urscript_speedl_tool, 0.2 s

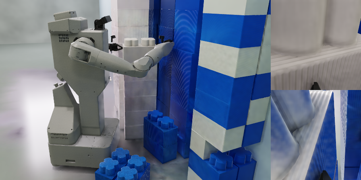R 193 386 2104, -36 34 87, 93 12 34, 0. L -124 377 2130, 91 3 -42, -42 -7 -91, 0. Camera 1268, 0 34 94, 100 0 0

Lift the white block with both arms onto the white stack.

speedl(in_tool([0.003, 0.007, -0.009, -0.02, -0.01, 0.00]), a=5) # right
rq_move(255) # right
speedl(in_tool([0.003, 0.002, -0.001, 0.00, 0.00, 0.00]), a=5) # left
rq_move(255) # left
